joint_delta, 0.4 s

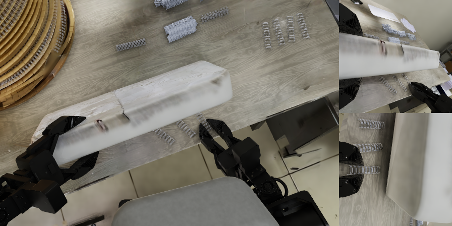R joints 32 -15 16 -149 3 47 14, 353 -56 11, 75 47 -47, 53 -85 -1, 16. L joints 70 40 52 -163 6 14 -36, 302 209 149, 65 -54 -53, -74 -29 -61, 72. Camera 143 4 869, 27 4 -96, 1 -100 -4

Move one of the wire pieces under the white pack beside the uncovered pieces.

R467463306513384514603491 L500500500500500500500473
